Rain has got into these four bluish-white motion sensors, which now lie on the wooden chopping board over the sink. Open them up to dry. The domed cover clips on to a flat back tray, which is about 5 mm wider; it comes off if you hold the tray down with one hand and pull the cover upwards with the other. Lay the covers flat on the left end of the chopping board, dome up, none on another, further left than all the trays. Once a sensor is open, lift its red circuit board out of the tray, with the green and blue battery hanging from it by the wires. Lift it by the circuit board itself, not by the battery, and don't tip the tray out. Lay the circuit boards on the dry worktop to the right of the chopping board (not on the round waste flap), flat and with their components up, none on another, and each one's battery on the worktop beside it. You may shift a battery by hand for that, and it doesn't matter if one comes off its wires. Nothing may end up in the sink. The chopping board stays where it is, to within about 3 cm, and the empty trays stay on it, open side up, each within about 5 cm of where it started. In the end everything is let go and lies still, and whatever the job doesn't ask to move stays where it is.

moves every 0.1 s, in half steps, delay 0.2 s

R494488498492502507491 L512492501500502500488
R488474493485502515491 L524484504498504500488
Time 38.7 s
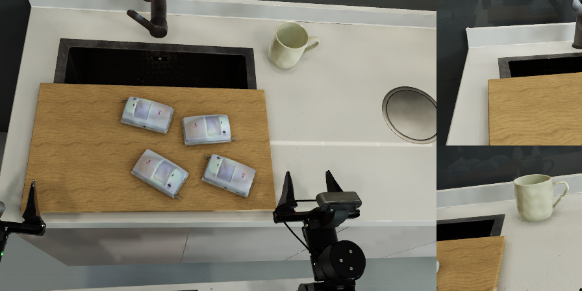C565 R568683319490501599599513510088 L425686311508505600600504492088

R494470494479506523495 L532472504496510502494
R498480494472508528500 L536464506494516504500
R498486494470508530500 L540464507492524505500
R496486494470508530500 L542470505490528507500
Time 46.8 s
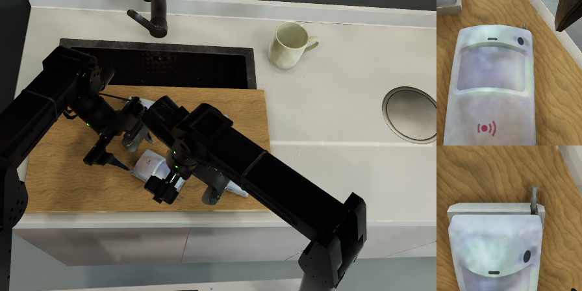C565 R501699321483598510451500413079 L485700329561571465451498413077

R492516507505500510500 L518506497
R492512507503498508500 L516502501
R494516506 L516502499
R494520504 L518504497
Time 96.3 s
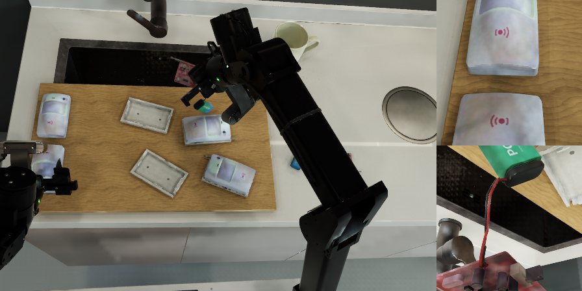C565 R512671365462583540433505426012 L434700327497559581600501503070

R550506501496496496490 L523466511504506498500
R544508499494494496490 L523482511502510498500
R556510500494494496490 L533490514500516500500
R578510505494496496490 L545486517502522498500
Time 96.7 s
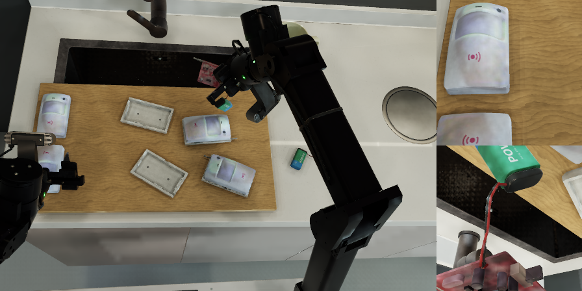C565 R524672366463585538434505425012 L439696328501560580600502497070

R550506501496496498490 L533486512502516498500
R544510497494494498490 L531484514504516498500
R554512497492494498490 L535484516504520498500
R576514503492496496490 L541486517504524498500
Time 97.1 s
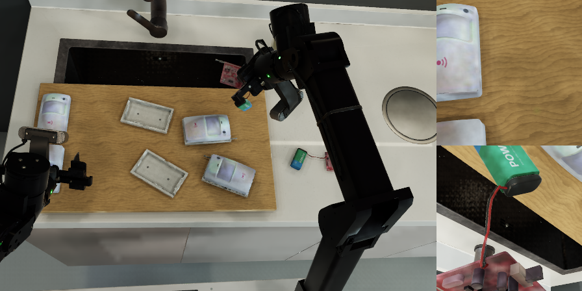C565 R533672367464586536435505424012 L443696330508561579599503488070

R548512501494496496490 L529484514504518496500
R544516501494494496490 L529484514504518496500
R556518502492494498490 L535484516504520496500
R576518505492496496490 L541484519504524498500
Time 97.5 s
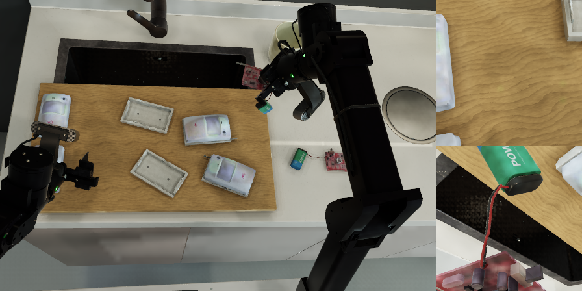C565 R545673367466588534436505423012 L448697331516562576597503477070

R548516501494496498490 L531482514504516496500
R542514501494494498490 L531482514504518496500
R554516503492494498490 L535484514504520498500
R576520503490496495490 L541484515504524498500
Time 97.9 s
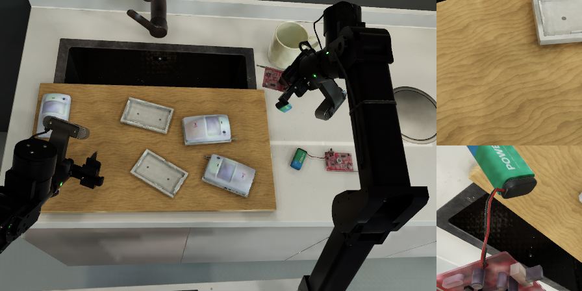C565 R558674369469589532437506422012 L453697333525564573594503465070

R548516499492496498490 L529484512504518496500
R544514497494494500490 L531484512504518496500
R554514501494494500490 L535484514502520498500
R576520503494496498490 L541484515502524498500
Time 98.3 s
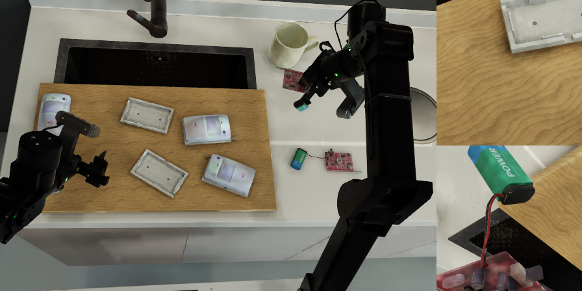C565 R567676370470591530438506421012 L457697335532564570590503456070

R548518499494496498490 L531486510502518496500
R542514499496496498490 L530488508502518496500
R554514501498496496490 L535488510502522498500
R576518503500496496490 L541488513502524498500
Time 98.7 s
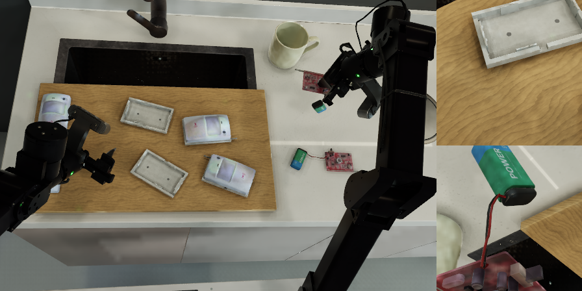C565 R581677371473592529439507421012 L463696337540565564583503445070

R550516499 L530488508502518496500
R544514501500496496490 L530486508502518496500
R554514503504496496490 L535486510502522498500
R576518505506498494490 L541486511500524498500
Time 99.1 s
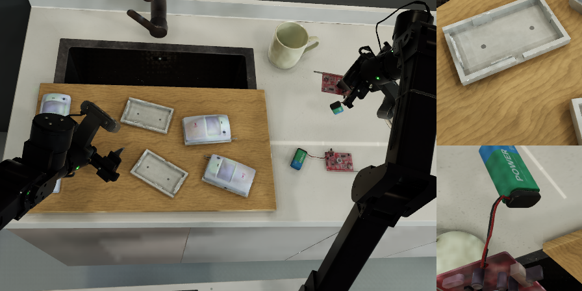C565 R590679372475592531441510420012 L467696338545566560578503437070

R554514503 L530488506500518496500
R546514507504496496490 L530488506502518496500
R556514510508496495490 L536488508502520498500
R576518509510498495490 L541486511500524498500
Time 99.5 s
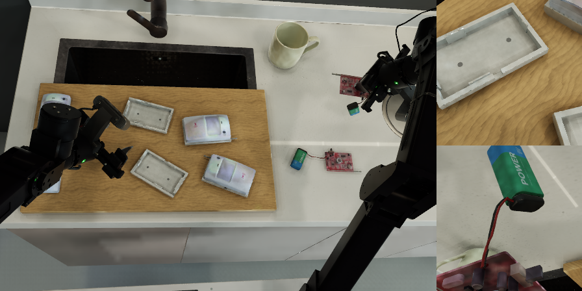C565 R603680373479591535442517421012 L472697340552567553569503428070

R552514505506498496490 L530486506500518496500
R544524507 L532488504500520496500
R549532511500498500490 L540488509500526498500
R554538505498500500490 L540486509500526498500
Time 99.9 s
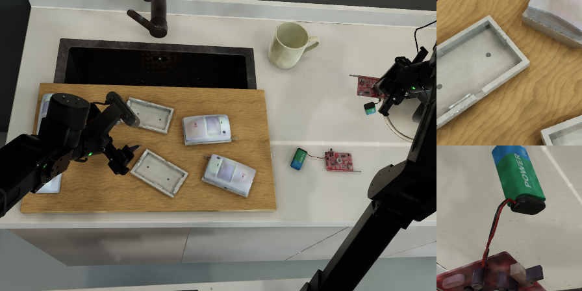C565 R613682374482590540443523421012 L477696342556568547562503422070

R512550501492498503490 L540488507500524496500
R468558504490498505490 L540488507500524496500
R447566509488498507490 L542488507500526496500
R470536506494500504490 L530486502500518496500
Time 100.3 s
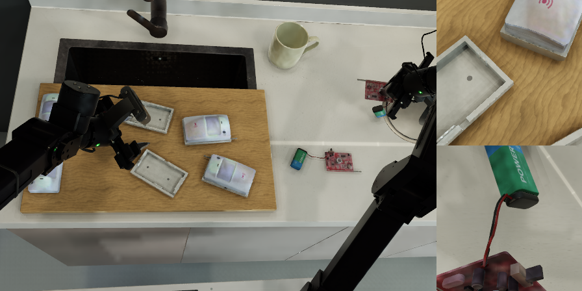C565 R617691375480591536442519420012 L483697344561570538551502414070

R472532504492502503490 L530486502500518496500
R462542502488502505490 L536486504500522496500
R446556501483502509490 L542488507500526496500
R438554502484502507490 L546488505498530498500
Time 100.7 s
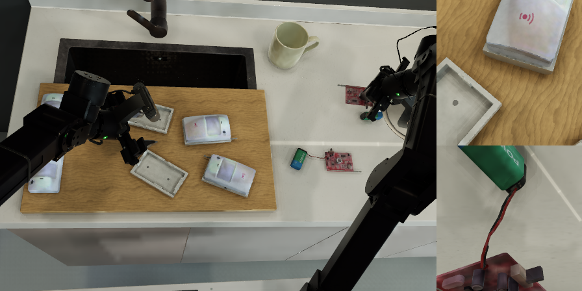C565 R608700376478593530443512419012 L488696346565571529539502408070

R442548502486502505490 L546488505498530498500
R452540503490502503490 L540488501498526496500
R462534502492502503490 L538488502498522496500
R470528500494502504490 L540486505498518496500
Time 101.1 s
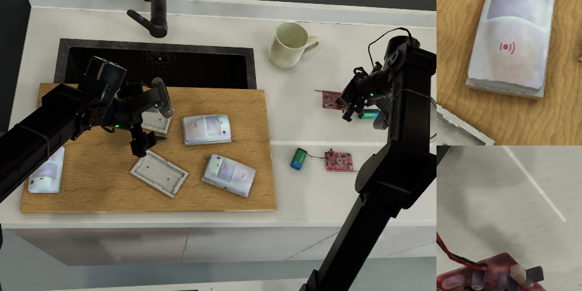C565 R597707377475594524443506418012 L495697349567572517524501403070

R476522498496502502490 L538488502498514496500
R480518499 L532488500498512496500
R488508499 L522486497500508494500
R492506498496502502490 L520486497500506494500
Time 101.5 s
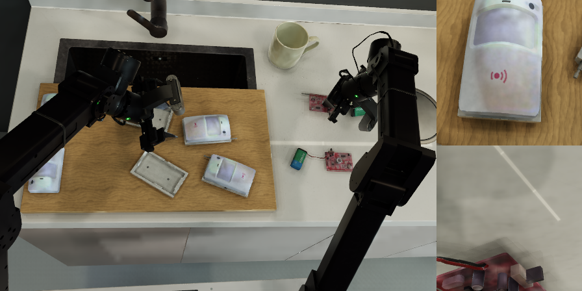C565 R593711378474594522443504418012 L500697350567573512518500402070

R492510496494502502490 L522484499500506494500
R490512495494502502490 L524486502500506494500
R488516495494500502490 L524486500500504494500
R488518495492500501490 L524486500498504494500
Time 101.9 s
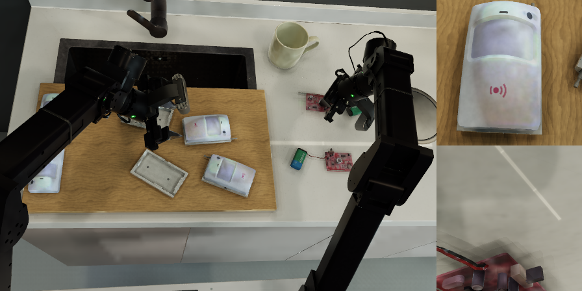C565 R591710378475594523442504419012 L502697351568573511516500401070

R492518496494502502490 L520486501498504494500
R496516494494502502490 L512486499500502494500
R498512494 L510486495500502494500
R500508494 L510486497500502494500
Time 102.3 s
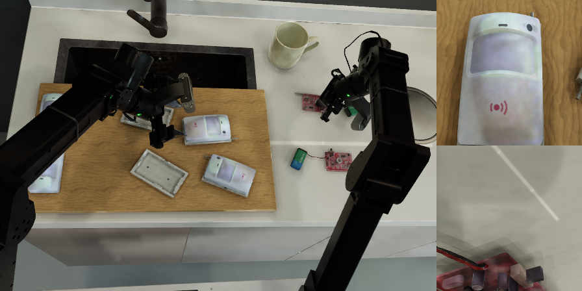C565 R590712378474594521442503419012 L504697351568573510515500401070

R500508494 L510482499500502494500
R500508494 L510482499500502494500
R500508494 L508486497
R500506496 L504492496
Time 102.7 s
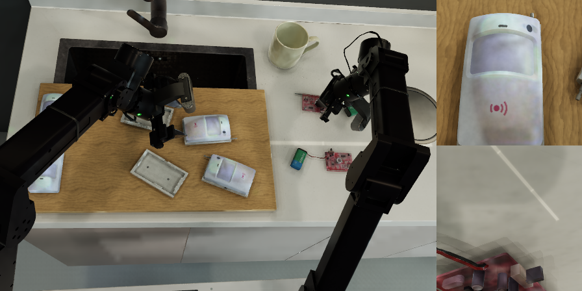C565 R590712378474594521442502419012 L504696351569572510515500401070

L502494498
L502494500
L500496500
hold
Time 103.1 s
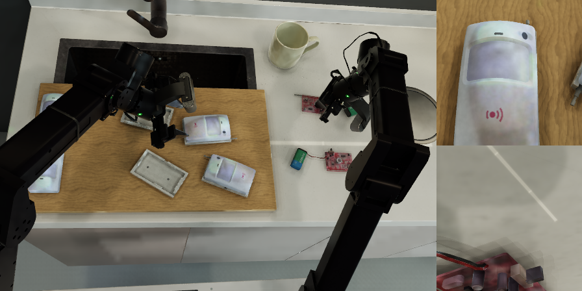C565 R590713378474594520442501419012 L505696351569572509514499401070

hold
hold
hold
R498488498500500500540
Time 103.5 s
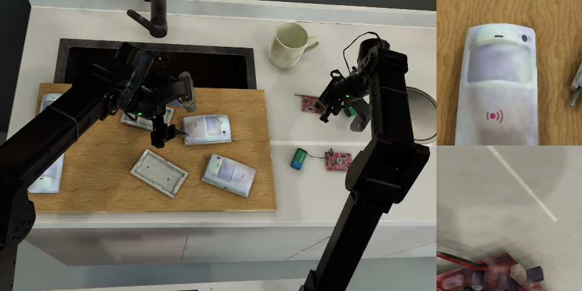C565 R590713378474594520442501419012 L505695351569571509514499401070

R498474498500500500540
R480450495500498500540
R463436490502498500538
R431426478500484496524
R416420473502472494510
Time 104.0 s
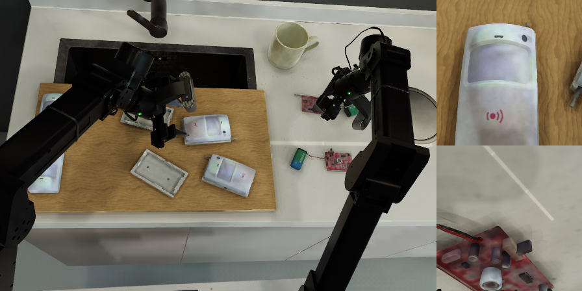C565 R587707376473595517442499418069 L505695351569571509514499401070

R418434471502468494500
R432450472500470494500
R439458476501472492500
R437468476502472492500
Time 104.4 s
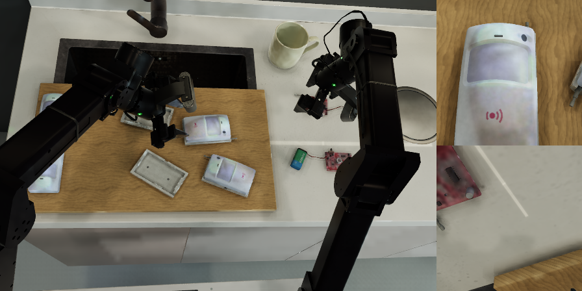C565 R571695371473596512458500409078 L505695351569571509514499401070

R430478474502472494500
R429484476502472494500
R431490476502472494500
R431490476502472494500
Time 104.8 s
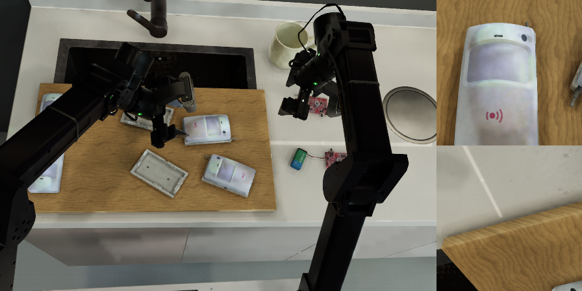C565 R558692366476597506475500403078 L505695351569571509514499401070

R431490476502472494500
R459490485502482496500
R459490485504482496500
R447492483504478494500
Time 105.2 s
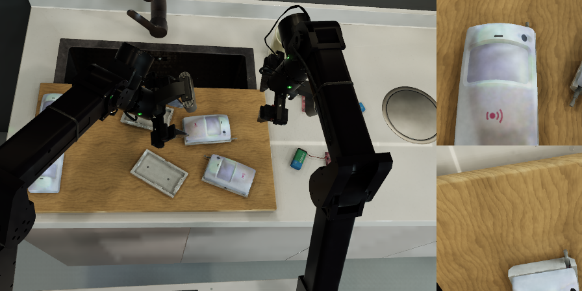C565 R544692361478598501492499400078 L505695351569571509514499401070

R431492478502472494500
R435492480502476496500
R455496485500484496500
R465498490502488496500
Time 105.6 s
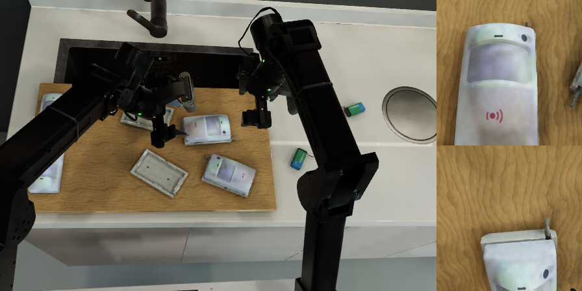C565 R533691357481598499506500400078 L505695351569571509514499401070

R471496490502490498500
R480496495502492498500
R486498497
R486498497
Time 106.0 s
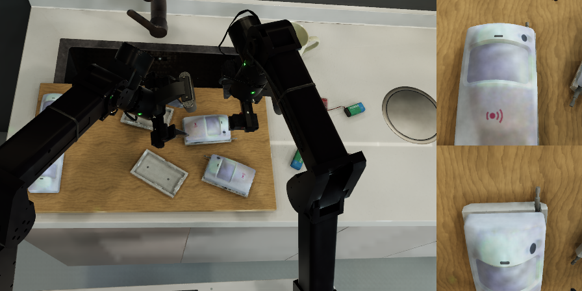C565 R528691355482598497512499401078 L505695351569571509514499401070

R482496497
R482496499
R484496499
R486498499
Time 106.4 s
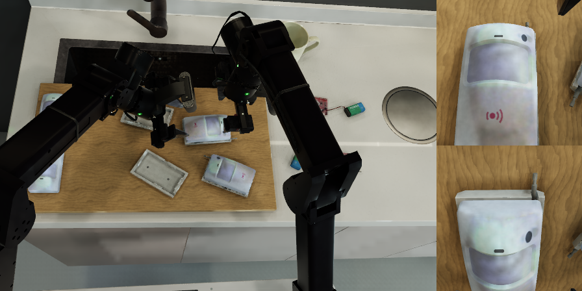C565 R525691354483598497514499401078 L505695351569571509514499401070

R488496499502498500500
R494496502
R498496502
hold
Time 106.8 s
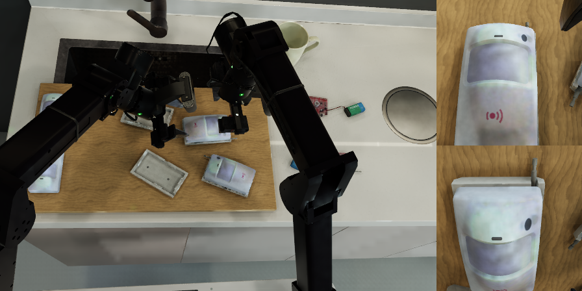C565 R523691354483598496514499401078 L505695351569571509514499401070

R498496502
hold
hold
hold
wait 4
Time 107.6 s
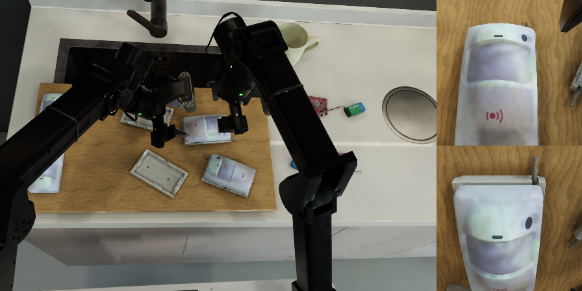C565 R523691354483598497514499401078 L505695351569571509514499401070

R510516503500500504500 L514510503500500500507
R518532503499500510500 L528522504500500500507
R516546507499500514500 L538534506
R507548508501500514500 L536538508
R502542506501498512500 L527532512
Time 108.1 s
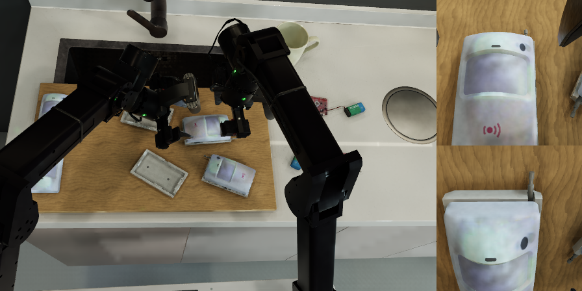C565 R526697354480598496513498401078 L509698351570571508513499401076

R498520506501498508500 L515518511
R498514504 L511516511
R498518502 L513518509
R498522500 L514522507
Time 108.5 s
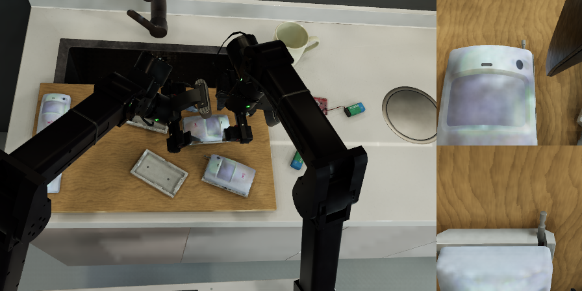C565 R527703354476597496514500401078 L513701352570570509513499401076

R498518502 L512520507
R498514502 L509516509
R498512502 L507514508
R498514500 L507516508
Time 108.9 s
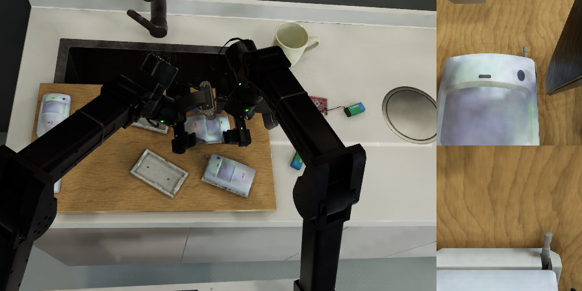C565 R526707354476597496514500401078 L516703352570571509513499401076

R498516500 L510516507
R498510500 L506514506
R498504500 L502512506
L500508506
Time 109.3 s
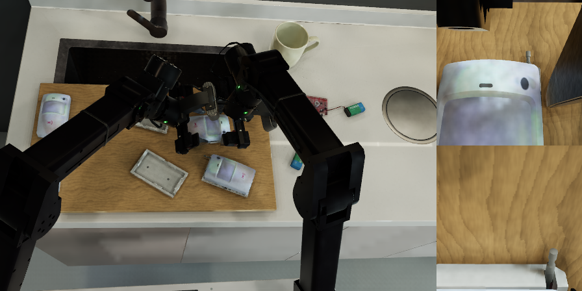C565 R526709354476597497514500401078 L518705352570571508513499401076

L500508506
L500508506
L500510506
L498508504
hold
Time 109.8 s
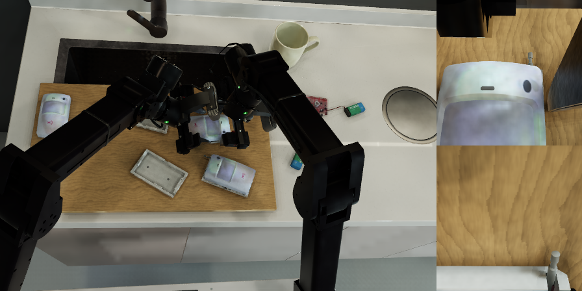C565 R526709354475597496514500401078 L518705353570571509514499401076

hold
hold
R500502500500500502471 L500500500500500500468
R500504500500500502471 L500500500500500498468
